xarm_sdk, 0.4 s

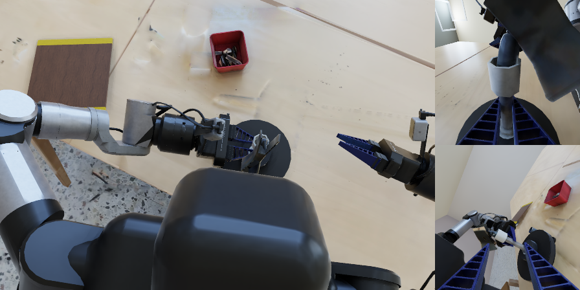R 307 -241 220, 33 94 3, 52 -16 -84, 55. L 280 -73 153, 1 -100 -9, -100 -1 -1, 18. Camera 92 -1 983, 21 3 -98, 14 -99 0
right.set_servo_cartesian([306.8, -241.1, 220.4, -87.9, -33.0, -20.7])
right.set_gripper_position(455)
left.set_servo_cartesian([280.1, -73.5, 152.7, -175.8, -84.9, -93.9])
left.set_gripper_position(145)

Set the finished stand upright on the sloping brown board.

right.set_servo_cartesian([306.9, -241.2, 220.5, -87.9, -33.0, -20.7])
right.set_gripper_position(461)
left.set_servo_cartesian([282.3, -21.2, 188.6, -150.3, -88.2, -116.6])
left.set_gripper_position(0)
